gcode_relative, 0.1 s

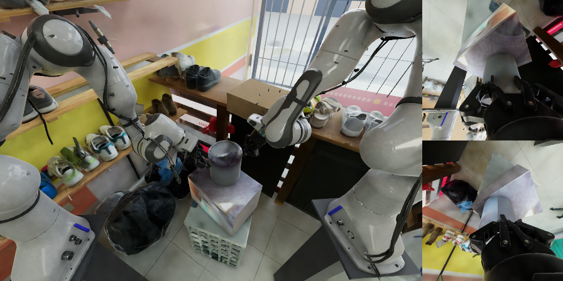R 345 -180 -30, 7 40 -91, -99 -8 -11, 0. L 331 1 -47, 6 -57 -82, 100 8 2, 61. Camera -235 0 624, 73 -3 -69, -6 -100 -2

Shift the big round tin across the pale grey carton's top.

T1 G91 G1 X2.0 Y-0.9 Z-1.6 A0.1 B0.3 C-0.1 S0.4
T2 G91 G1 X2.4 Y-1.3 Z-0.8 A0.0 B0.0 C0.0 S60.9
